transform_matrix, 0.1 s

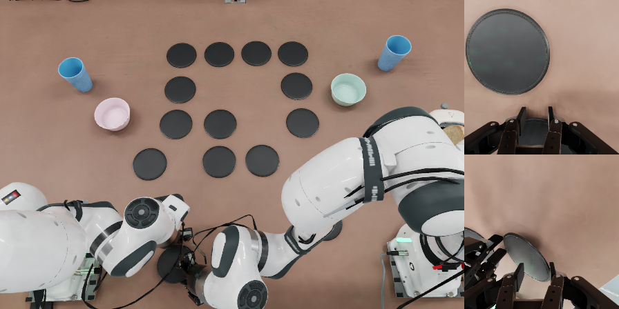R -71 171 49, 14 52 -84, -92 -25 -30, 42. L 21 207 11, -5 -2 -100, 18 -98 1, 36. Camera -90 17 1032, 36 1 -93, -1 -100 -2
right matrix: 0.365 -0.921 0.138 -0.071 -0.819 -0.247 0.518 0.171 -0.443 -0.303 -0.844 0.049; gripper: 0.042
left matrix: 0.982 0.180 -0.051 0.021 0.179 -0.984 -0.016 0.207 -0.053 0.007 -0.999 0.011; gripper: 0.036

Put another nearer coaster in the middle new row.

right matrix: 0.501 -0.836 0.222 -0.051 -0.746 -0.287 0.601 0.174 -0.439 -0.467 -0.768 0.058
left matrix: 0.983 0.177 -0.048 0.019 0.177 -0.984 -0.003 0.207 -0.047 -0.005 -0.999 0.008
